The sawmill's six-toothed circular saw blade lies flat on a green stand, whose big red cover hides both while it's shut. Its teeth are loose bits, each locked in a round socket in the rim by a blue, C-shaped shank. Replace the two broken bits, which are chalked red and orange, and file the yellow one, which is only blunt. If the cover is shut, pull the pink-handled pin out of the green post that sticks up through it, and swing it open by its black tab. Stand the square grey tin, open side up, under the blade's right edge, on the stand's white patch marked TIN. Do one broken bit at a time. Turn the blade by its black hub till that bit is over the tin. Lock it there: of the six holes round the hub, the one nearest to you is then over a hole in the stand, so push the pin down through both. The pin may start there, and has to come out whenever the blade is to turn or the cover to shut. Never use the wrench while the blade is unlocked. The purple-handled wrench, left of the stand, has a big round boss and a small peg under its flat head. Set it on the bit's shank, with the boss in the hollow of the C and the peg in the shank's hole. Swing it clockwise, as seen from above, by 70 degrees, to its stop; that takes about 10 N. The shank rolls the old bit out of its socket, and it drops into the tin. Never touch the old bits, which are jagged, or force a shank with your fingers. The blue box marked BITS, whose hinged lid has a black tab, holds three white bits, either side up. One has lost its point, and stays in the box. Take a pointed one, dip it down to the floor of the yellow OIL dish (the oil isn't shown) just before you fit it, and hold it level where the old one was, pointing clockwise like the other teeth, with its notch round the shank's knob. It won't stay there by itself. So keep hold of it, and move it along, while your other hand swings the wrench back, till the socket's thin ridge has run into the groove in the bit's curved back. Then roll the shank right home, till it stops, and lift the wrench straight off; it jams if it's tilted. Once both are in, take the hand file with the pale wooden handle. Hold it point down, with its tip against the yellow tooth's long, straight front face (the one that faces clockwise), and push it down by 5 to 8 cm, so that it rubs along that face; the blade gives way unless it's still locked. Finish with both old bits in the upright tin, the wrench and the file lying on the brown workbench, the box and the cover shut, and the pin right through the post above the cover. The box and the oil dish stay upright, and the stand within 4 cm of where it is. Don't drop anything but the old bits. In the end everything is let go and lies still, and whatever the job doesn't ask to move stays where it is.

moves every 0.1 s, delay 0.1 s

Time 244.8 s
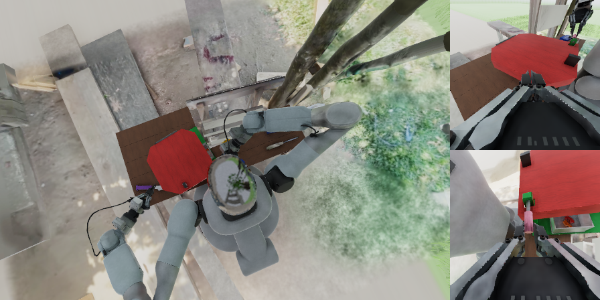C580 R495765279448567447448524582016e611668314 L413758252543543579588499453004e442679144

R496500497 L483482494
R496500497 L486486495e499491505
R497500498 L488488497e498490506
R495500497 L493493499
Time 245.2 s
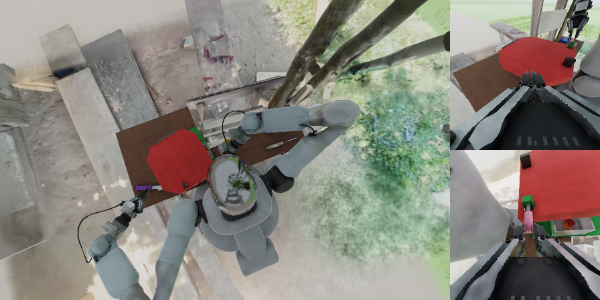C580 R493765278448567447448524582016e609667315 L407752248542543580588499453004e442678145

R494500496 L497496502
R494500496 L498496502
R497500498 L498496502
R497500498 L498496503
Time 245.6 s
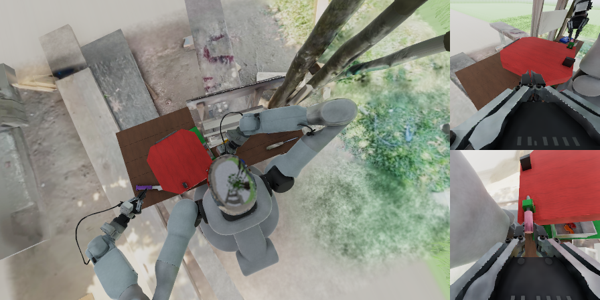C580 R491765276448567447448524582016e606666316 L406752248542544579588499453004e442676145

R496500498 L499497503
R496500497 L499497503e498494504
R496500497 L499497503e498493504
R496500498 L499497502
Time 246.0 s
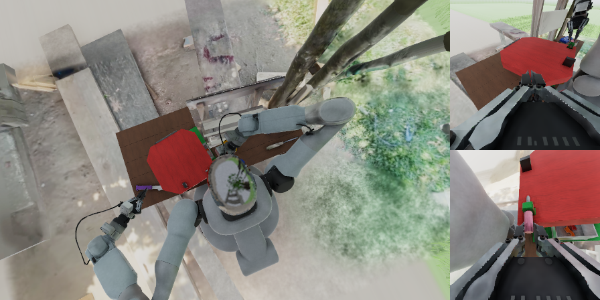C580 R489765275448567447448524582016e605665317 L406752248542544579589499454004e442675146

R498500499 L499496503
L499496503
R499499499 L499496503
R499499499 L499496503
R498499499 L499496503
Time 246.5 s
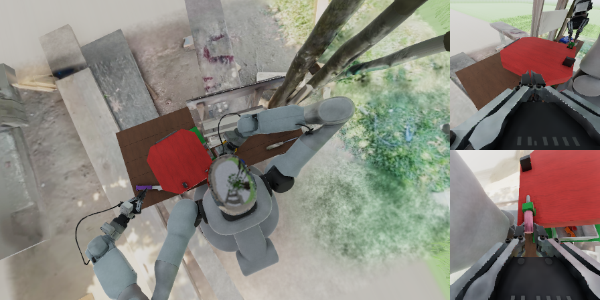C580 R489765275448567447448524582016e604665317 L406751248542544580589499454004e441675146

R498499499 L499498502
R499499499
R499499499
R498499499
R498499499
R499499499
R499499499
R498499499
R498499499499500501519
R499499499499500501519
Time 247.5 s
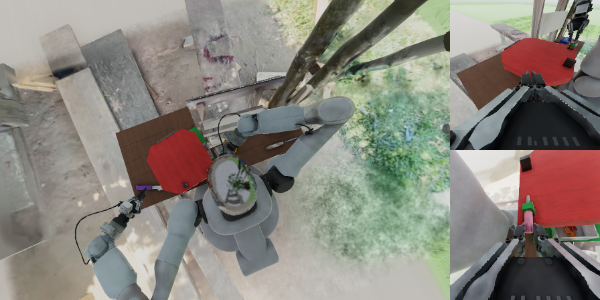C580 R489765275448567447448524582017e604665317 L406751249542543580589500454004e441675146

R499498500500500500516
R500500501501501500506
hold
hold
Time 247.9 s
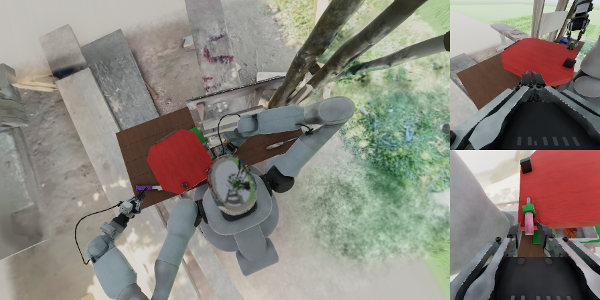C580 R489764275447567447448523582032e604665317 L406751249542543580589500454004e441675146

hold
hold
R509490509
R517480517
R519469526500500501517
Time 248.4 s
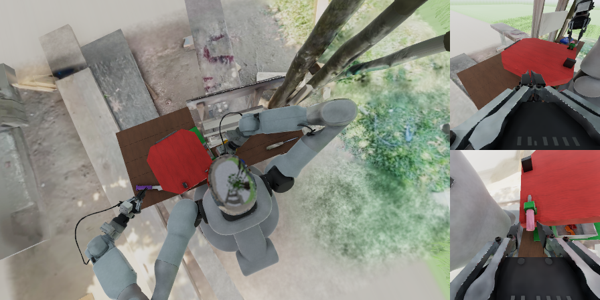C580 R492762277448567447448524582033e608666314 L406751249542543580589500454004e441675146

R523464530500500501517
R512477521500501501512
R501491508e508507496
R500498500e503505501
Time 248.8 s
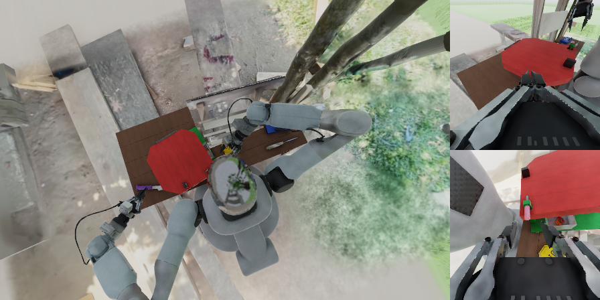C580 R498753285448567447448524582049e619668306 L406751249542543580589500454004e441675146

R499498499
hold
R499498499
R499498499
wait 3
L500500500500500500540
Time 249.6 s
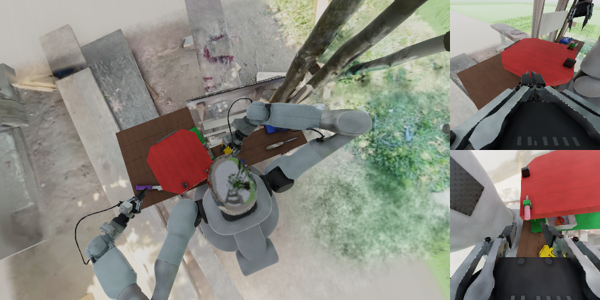C580 R498752285448567447448524582049e619669307 L406751249542543580589500454004e441675146

L500500500500500500540
L500500500500500500535
L500500500500500500517
L500500500500500500506
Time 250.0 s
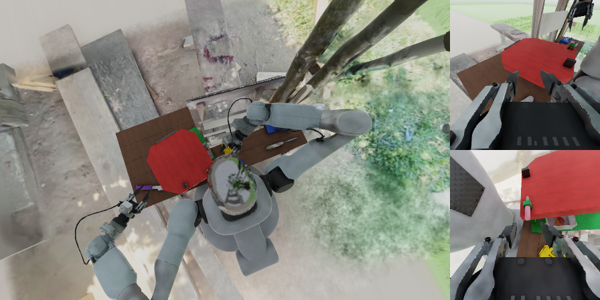C580 R498752285448567447448524582049e619669307 L406751249542543580589500454046e441675146

hold
hold
hold
hold
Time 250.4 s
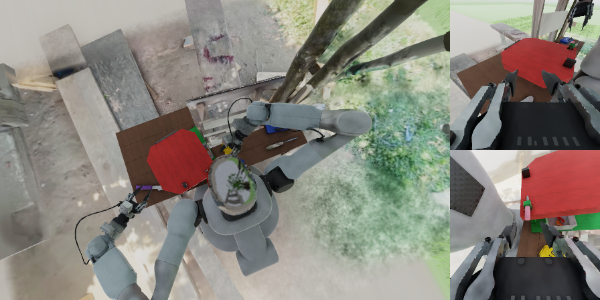C580 R498752285448567447448524582049e619669307 L406751249542543580589500454049e441675146

hold
hold
hold
hold
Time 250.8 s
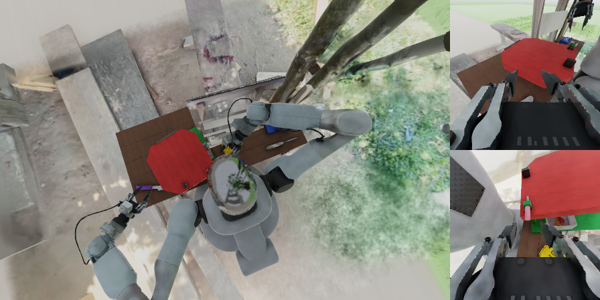C580 R498752285448567447448524582049e619669307 L406751249542543580589500454049e441675146

hold
hold
hold
hold
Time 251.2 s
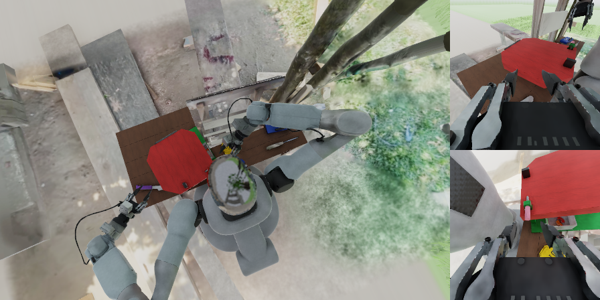C580 R498752285448567447448524582049e619669307 L406751249542543580589500454049e441675146

hold
hold
hold
hold
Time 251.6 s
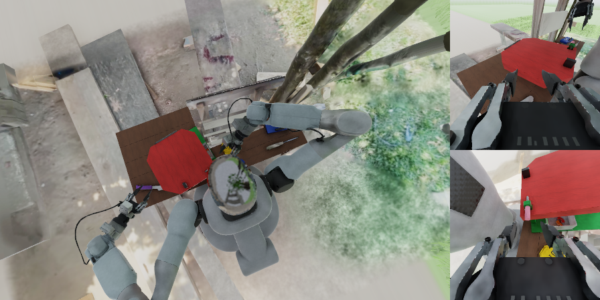C580 R498752285448567447448524582049e619669307 L406751249542543580589500454049e441675146

done
